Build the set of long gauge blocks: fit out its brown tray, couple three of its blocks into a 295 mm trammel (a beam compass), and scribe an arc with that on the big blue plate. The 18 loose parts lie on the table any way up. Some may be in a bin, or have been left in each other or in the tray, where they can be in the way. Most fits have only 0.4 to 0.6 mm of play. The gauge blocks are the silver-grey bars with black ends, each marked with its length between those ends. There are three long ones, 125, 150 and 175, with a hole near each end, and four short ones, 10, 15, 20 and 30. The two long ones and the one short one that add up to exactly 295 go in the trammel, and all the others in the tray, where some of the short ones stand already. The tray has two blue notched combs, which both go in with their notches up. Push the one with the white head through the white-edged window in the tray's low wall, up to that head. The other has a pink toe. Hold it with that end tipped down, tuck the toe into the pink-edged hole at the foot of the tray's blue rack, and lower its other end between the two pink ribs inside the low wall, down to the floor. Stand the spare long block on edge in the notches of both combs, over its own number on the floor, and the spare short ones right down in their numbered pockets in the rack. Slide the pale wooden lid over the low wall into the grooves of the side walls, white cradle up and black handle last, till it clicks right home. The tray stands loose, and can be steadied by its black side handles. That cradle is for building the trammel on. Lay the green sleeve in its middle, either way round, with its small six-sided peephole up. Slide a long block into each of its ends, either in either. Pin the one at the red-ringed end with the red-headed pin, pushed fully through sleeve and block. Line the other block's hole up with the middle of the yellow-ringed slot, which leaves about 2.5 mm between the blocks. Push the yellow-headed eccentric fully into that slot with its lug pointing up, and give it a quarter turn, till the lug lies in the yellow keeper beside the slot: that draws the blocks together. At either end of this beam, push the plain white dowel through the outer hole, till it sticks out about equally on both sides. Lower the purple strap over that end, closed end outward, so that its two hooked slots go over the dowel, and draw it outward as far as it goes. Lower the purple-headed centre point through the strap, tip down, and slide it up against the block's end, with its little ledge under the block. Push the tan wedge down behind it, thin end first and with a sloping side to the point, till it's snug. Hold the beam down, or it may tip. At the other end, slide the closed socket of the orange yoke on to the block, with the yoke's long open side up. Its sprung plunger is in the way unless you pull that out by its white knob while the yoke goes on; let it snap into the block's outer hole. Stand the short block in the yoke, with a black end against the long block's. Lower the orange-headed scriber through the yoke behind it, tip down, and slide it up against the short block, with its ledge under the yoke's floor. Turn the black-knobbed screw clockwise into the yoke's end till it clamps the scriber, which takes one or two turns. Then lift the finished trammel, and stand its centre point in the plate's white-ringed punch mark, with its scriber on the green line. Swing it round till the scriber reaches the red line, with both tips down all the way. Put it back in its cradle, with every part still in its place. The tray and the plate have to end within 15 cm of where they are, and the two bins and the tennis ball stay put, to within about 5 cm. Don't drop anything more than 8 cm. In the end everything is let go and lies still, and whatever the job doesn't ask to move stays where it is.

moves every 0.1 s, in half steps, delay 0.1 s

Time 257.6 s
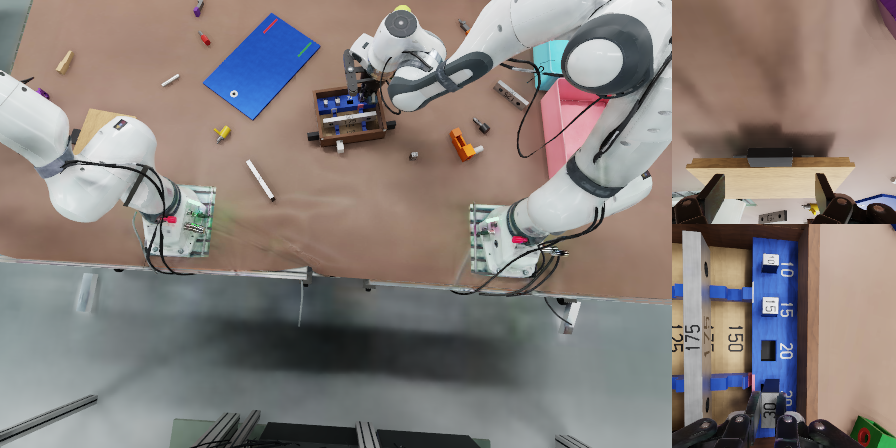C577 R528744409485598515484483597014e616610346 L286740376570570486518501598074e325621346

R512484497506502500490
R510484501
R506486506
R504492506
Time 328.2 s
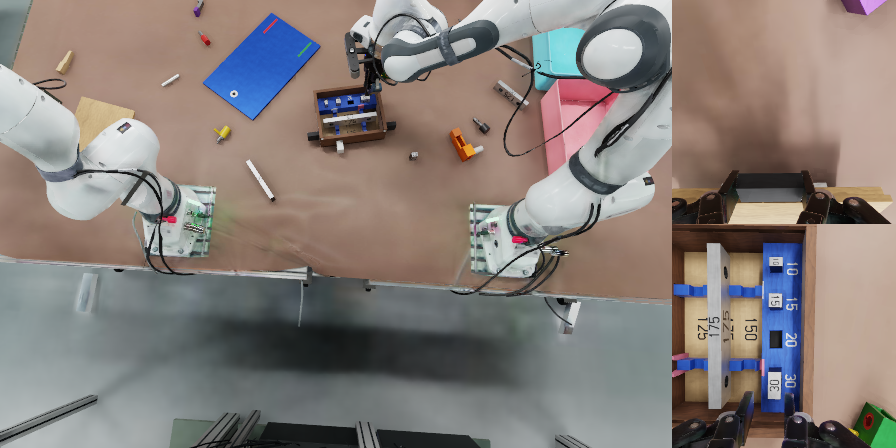C577 R531736409490600498484500599026e621609348 L293744380539592495518497598051e346603339

L531434490503500548490
L534430492503500550490
L534426496503498550490
L536426498505498550490
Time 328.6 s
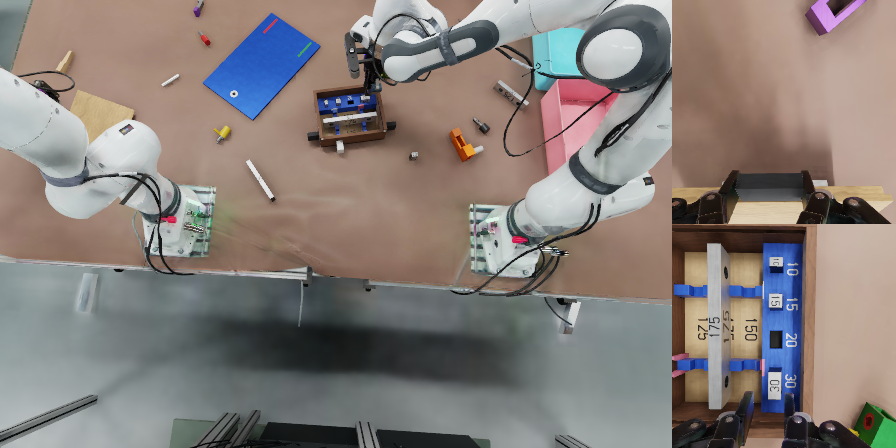C577 R531736409490600498484500599026e621609348 L293738383517599498518499598051e358596332

L536426502507498552490
L535426508507500550490
L535428514509500550490
L532426530508504542490
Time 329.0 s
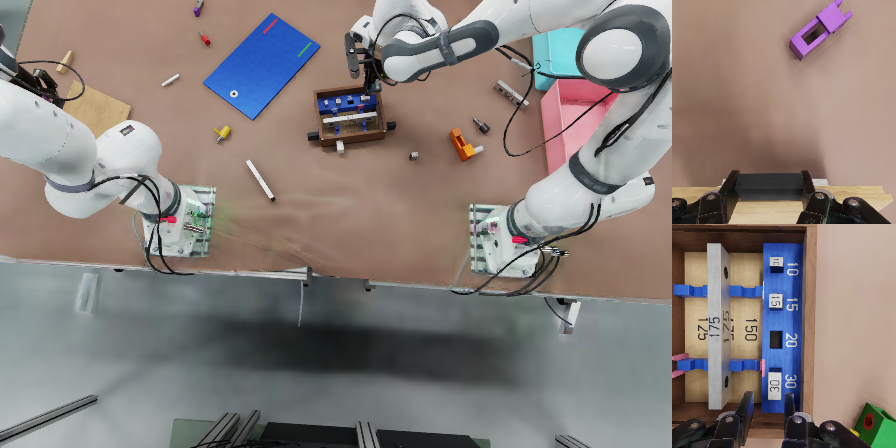C577 R531736409490600498484501599026e621609348 L294730387493600502519500598051e369593324

L529424542506506536490
L522432537504506526490
L515432543503506522490
L509432550503508520490
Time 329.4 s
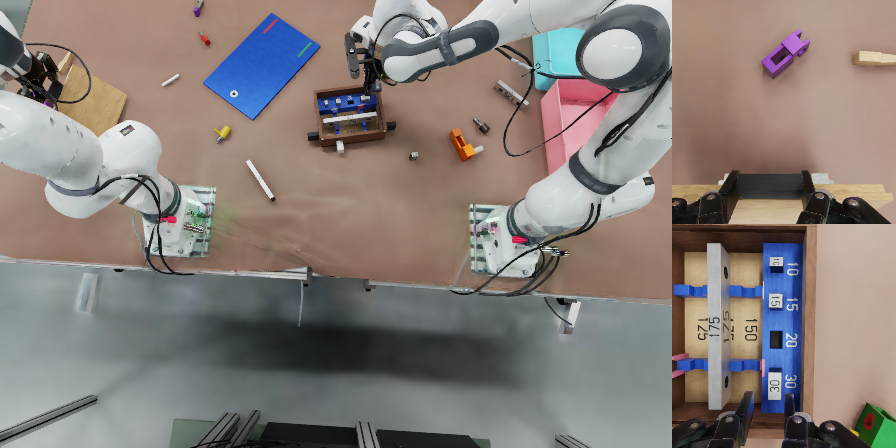C577 R531736409490600498484501599026e621609348 L297722395479598506522499597051e376592319

L504426560503508520490
L506424570501512520490
L510426574501514518490
L514432569499514516490
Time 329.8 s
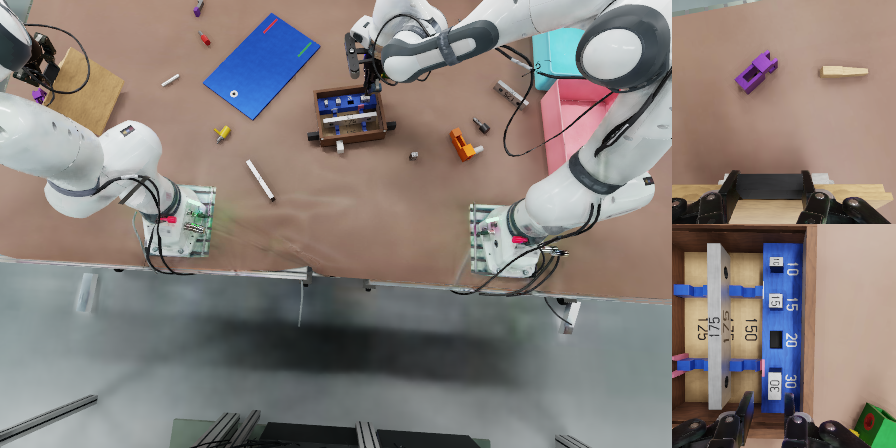C577 R531736409490600498484501599026e621609348 L298714406474596511528497596051e378592320

L522442569497518512490
L528450570497522510490
L532460568497524510490
L536468572494530508490
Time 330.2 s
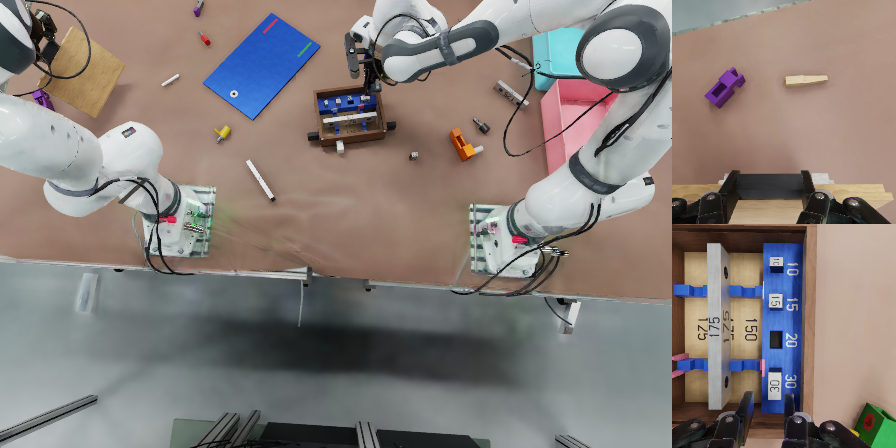C577 R531736409490600498484501599026e621609348 L302707418471595515537496593051e378592321

L542476572494536508490
L544478571494538506490
L548478573496538506490
L553476575496538504490
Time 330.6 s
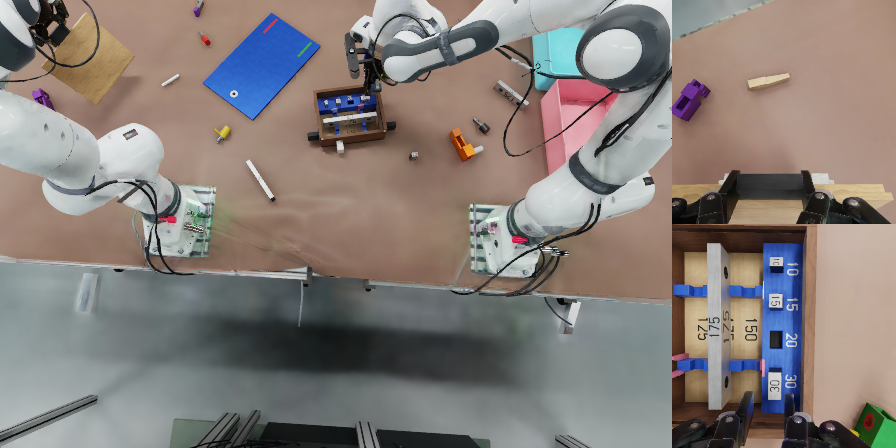C577 R531736409490600498484501599026e621609348 L308705430472594519552498585051e377592324

L554476573498538504490
R494496508498508506539 L562476570500538502490
R491492517495516514539 L570476566500540502490
R489490521493522518538 L572476562500538502490
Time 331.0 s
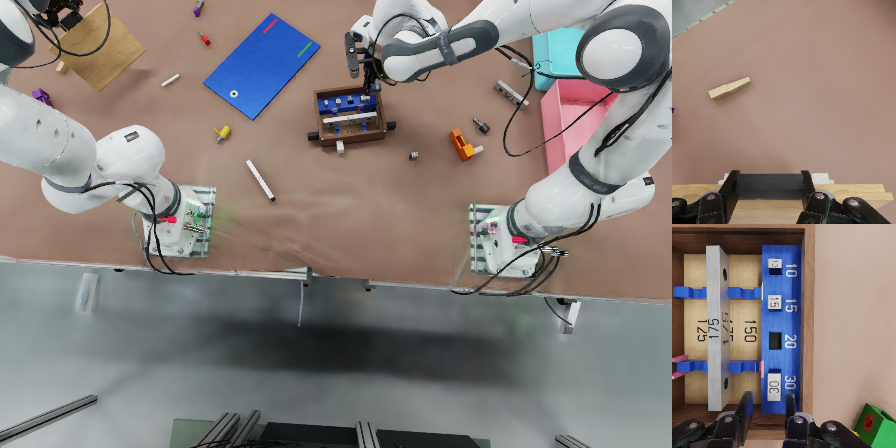C577 R530736409489599498486501599033e621609349 L316704441475594524567499574051e376592327

R491488525491524521526 L578474557500538504490
R493490524489524523514 L581474555502538504490
R491490521487524523500 L583474551502538502490
R489490519485524525500 L585474549504538502490
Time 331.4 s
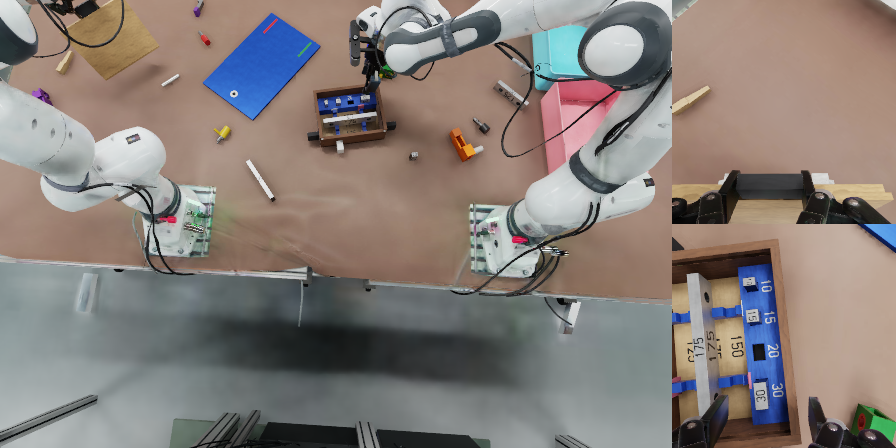C577 R528734413479598496499503600065e623610350 L328702450480594528580499560051e376593330

R489488517485522525500 L585474549504538504490
R487488515485522525500 L583474547504538504490
R487486515485520525500 L587474543504538504490
R487486515485520525500 L591474541504538502490
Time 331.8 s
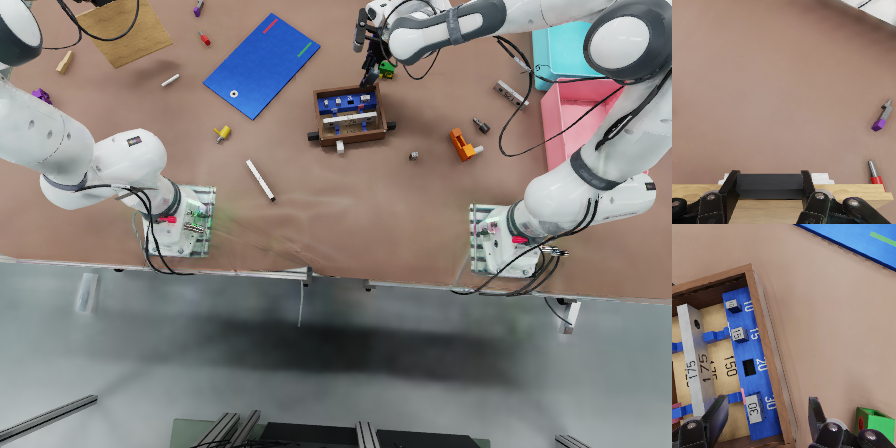C577 R527732417467594494512511599065e626611352 L340701457485593533590499544051e377593331

R485486517485518525500 L590474537504538502490
R485486517485518525500 L594472532506538502490
R483486517483518525500 L596472530506538504490
R483484519483518525500 L596472526506538504490
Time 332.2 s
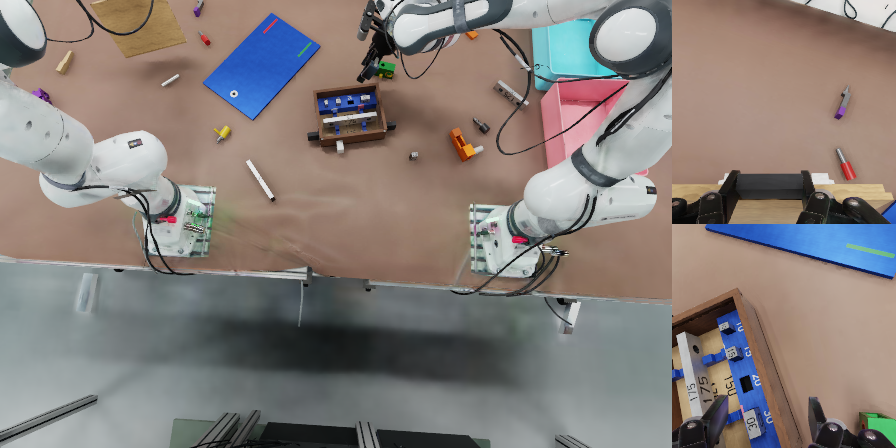C577 R526731420456590492523520595065e630613355 L354699463492593537597499526051e378593332

R481482521481518525500 L598474524506538504490
R479478523481518525500 L599474522508538502490
R477478525482516527500 L597474522508538502490
R475476526482516527500 L599476518508538502490
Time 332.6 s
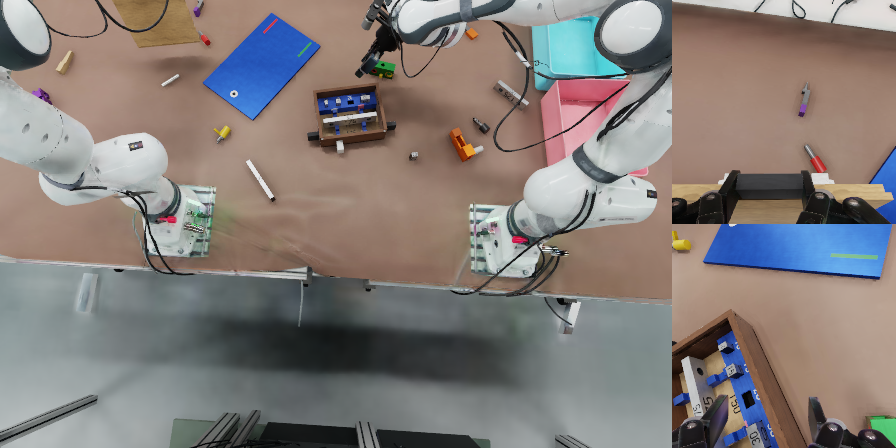C577 R524730423447584489531531590065e634615358 L368697467498592540600499507051e380593332

R475476526480516527500 L599478514508538502490
R475476526480516527500 L599478510508536502490
R475474526480516527500 L601480506508536500490
R475474526478516529500 L602482502508538500490
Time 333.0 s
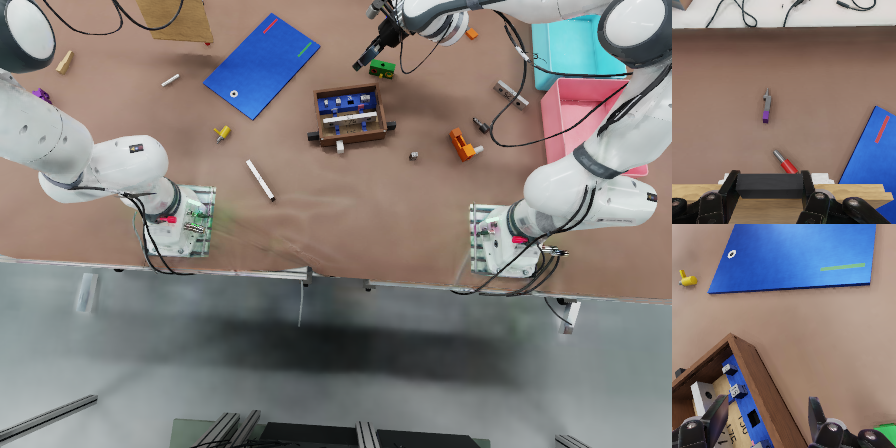C577 R523728426437577487537543582065e638619362 L383696469506590542599498489051e381593333

R475472526478516529500 L602482500510538499490
R475470526478514529500 L602484498510538499490
R475470526478514529500 L602484498512536499490
R475468526476512528500 L600484496512536499490
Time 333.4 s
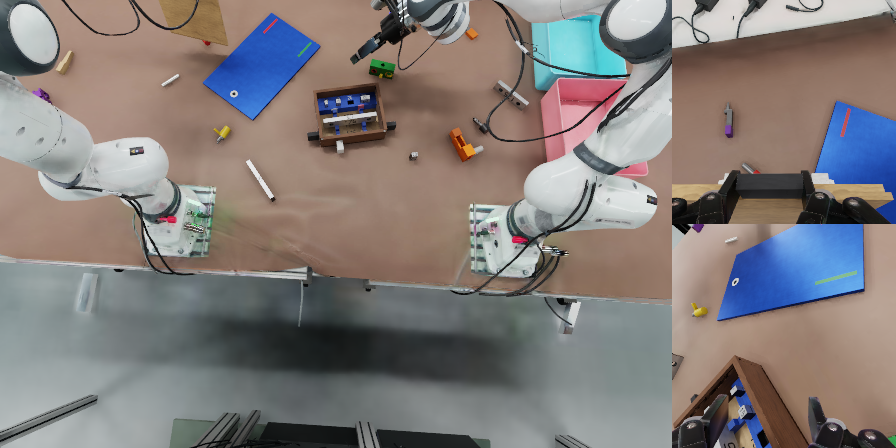C577 R521727430428568486540556573065e641624367 L398696470516589543595497470051e383594333

R475466524476512528500 L600484492512536499490
R475464524474512530500 L601484488512538497490
R477462523474512530500 L599484486512536497490
R477460523472512530500 L599482482512536497490
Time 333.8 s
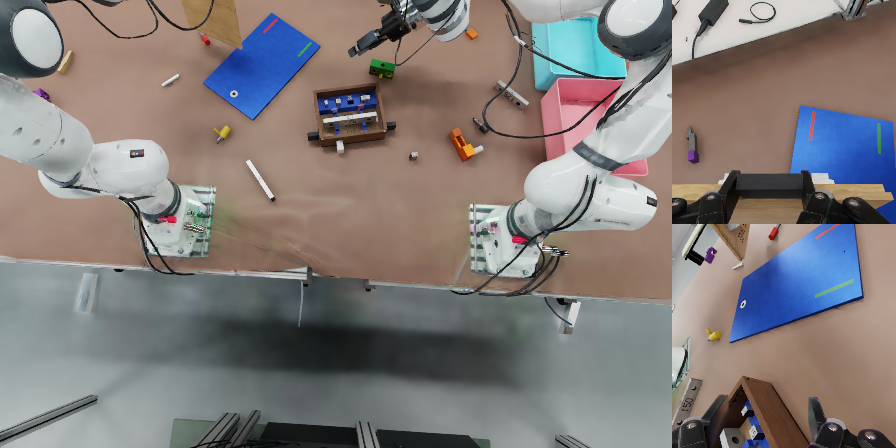C577 R518726433421559485539568562065e644629370 L413696469525587543588497453051e384594334

R479460525470512528500 L599482478510536495490
R479458525470510528500 L597482476510536495490
R477458525470510528500 L599482474512536493490
R477456525470510530500 L601482472512536493490
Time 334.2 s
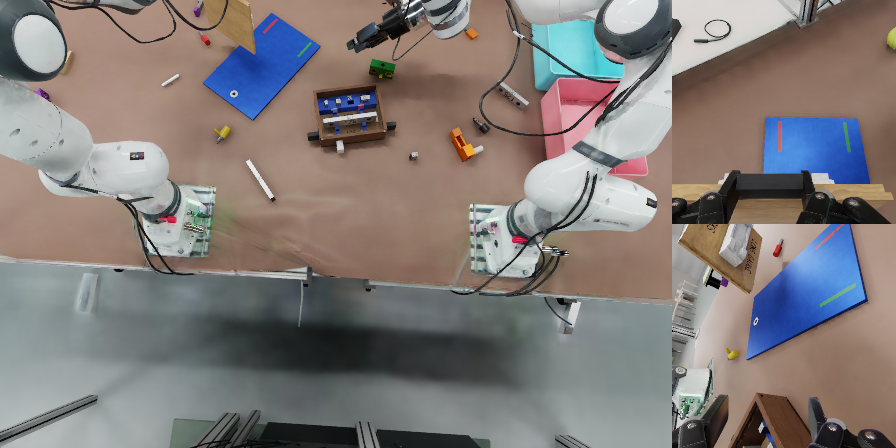C577 R517725436414549483536579549065e647635374 L427696466535584541579497438051e386594334

R479456525470510530500 L598482470512536493490
R480454527470508530500 L600482466510536493490
R482454529468508530500 L600480464510538491490
R482452529468508528500 L596480462509536489490
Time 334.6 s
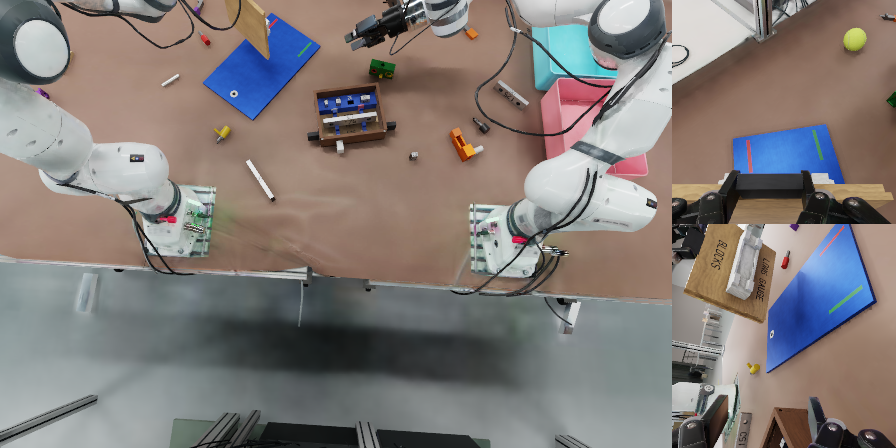C577 R514723439409538482530589535065e649642377 L441696462545581538567498425051e387594334

R482454529470508528500 L596480460509536489490
R480454527470506528500 L593480454507538490490
R480454527472506528500 L591480452507536490490
R475456524473504526500 L593480450507536488490
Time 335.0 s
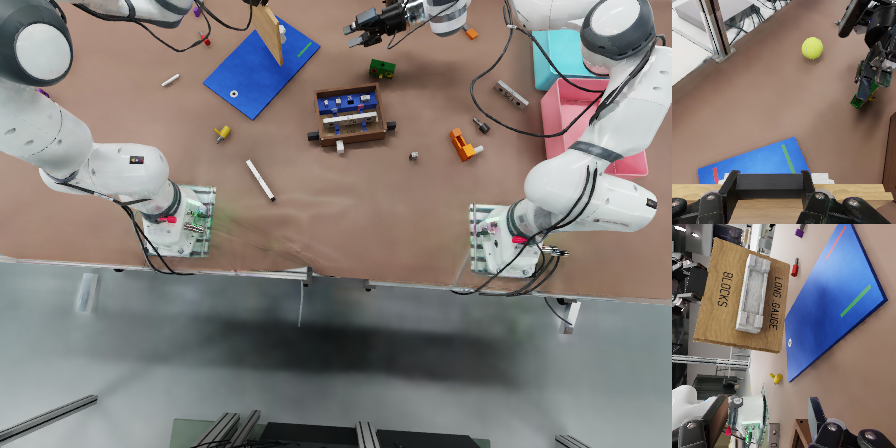C577 R512721442405526481522595520065e649649379 L455696456555577532552498415051e389594335

R469458522477504523500 L593480448507536486490
R465460518479502521500 L591480448507536486490
R459464514485502517500 L587480449507534484490
R457466511489502515500 L581480453509532483490
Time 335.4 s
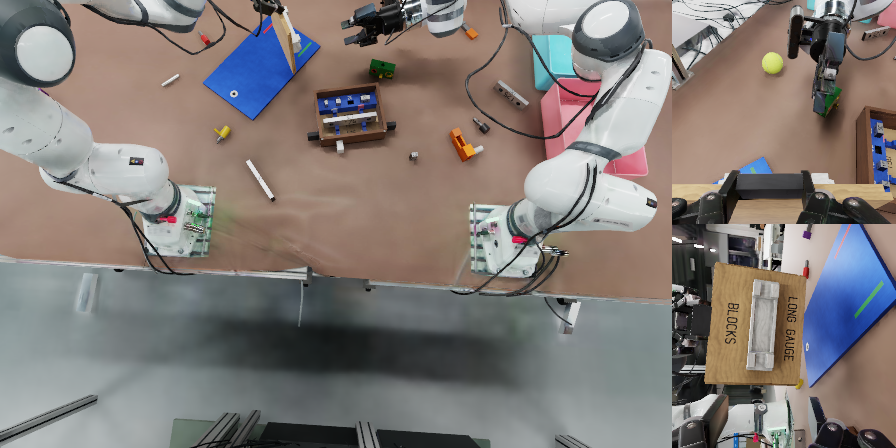C577 R509720444403516480515598509065e648654381 L467696449565572524537498407051e390595336

R458466508491502513500 L572480458509528485490
R464466508493500512500 L562482464507524488490
R473468510495500510500 L548480471505518490490
R475468510497500510500 L533480482504512492490
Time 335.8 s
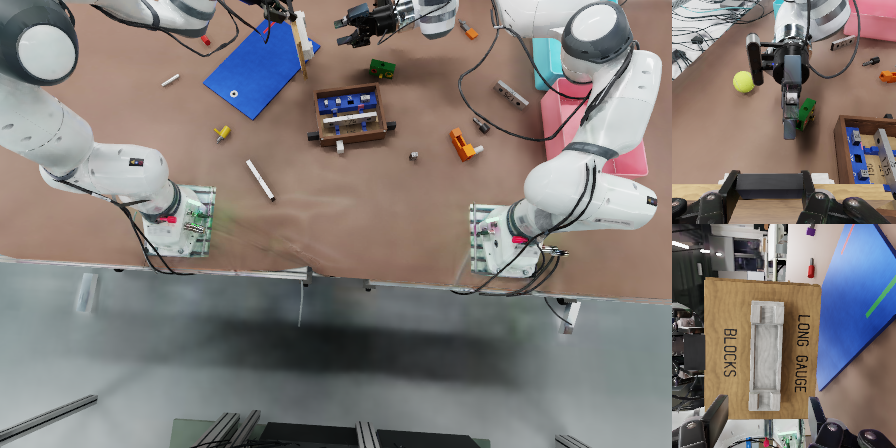C577 R504720444403513480513599504065e645658381 L477696444572567517524499403051e391595337

R474468506496500508500 L521480489502508496490
R474470504498500508500 L513480491502504496490
R474470504498500508500 L512480491
R474470506498502508500 L511480489
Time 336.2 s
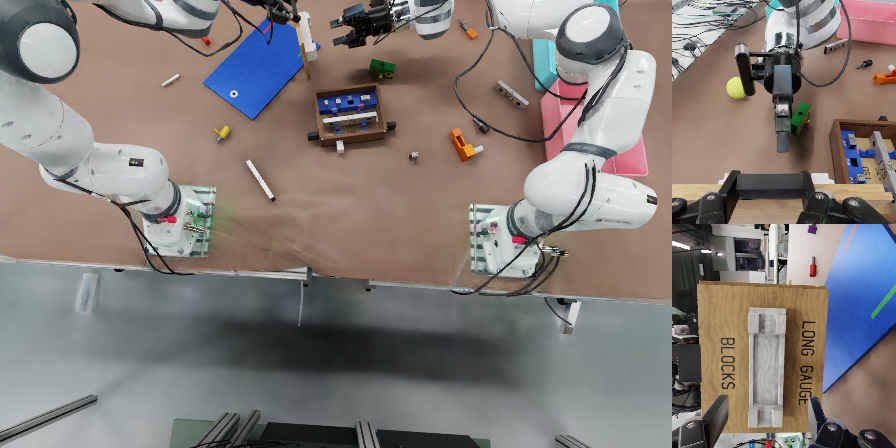C577 R501720444403512480512599503065e643659382 L479696443573566516522499402051e391595338

R474472506498502508500 L511480489
R474474508498502508500 L509482489
R479474509500502506500 L504484492
R485474511500502506500 L498488494
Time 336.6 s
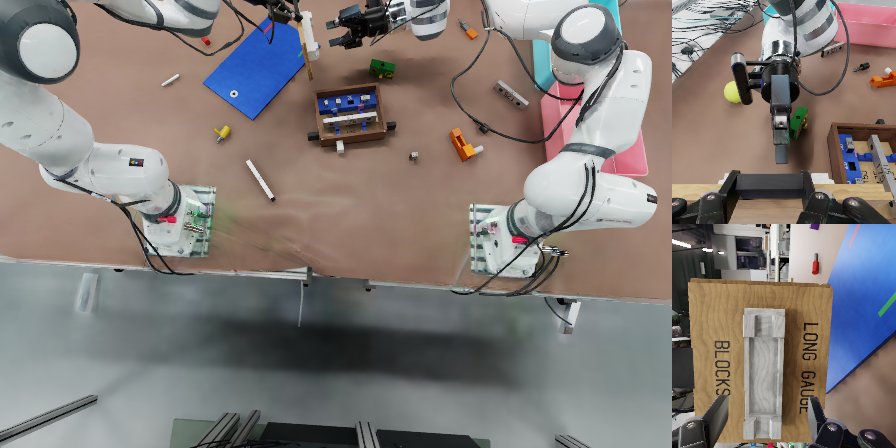C577 R498719443403512479511599503065e641659382 L481694442574565515521499402051e391595338

R491472513500504506500 L494492494
R495474512500504506500 L492494494
R495474512498504506500 L492496494
R495474510498502506500 L492500494
